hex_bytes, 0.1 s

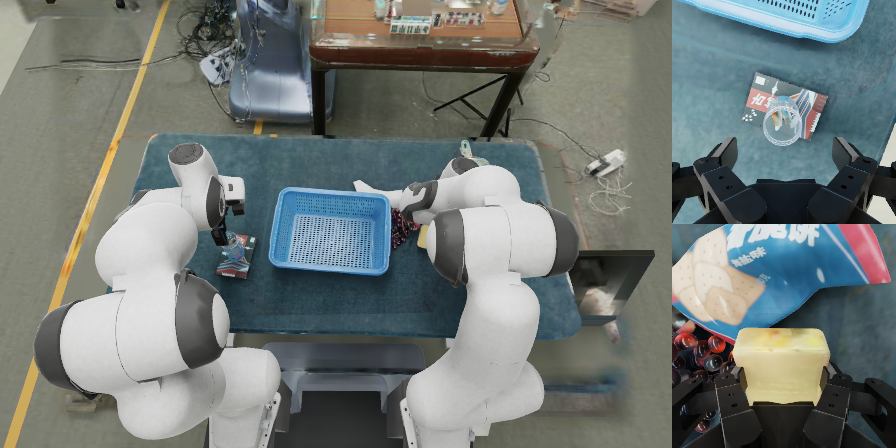R 312 1140 603, -1 100 4, 96 3 -29, 58. L -299 1001 519, 0 100 0, 17 0 -99, 85. Camera 1192, 0 88 47, 100 -1 0

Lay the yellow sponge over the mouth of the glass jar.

7FA7FA73C8087F5837CAA800800800800800800000
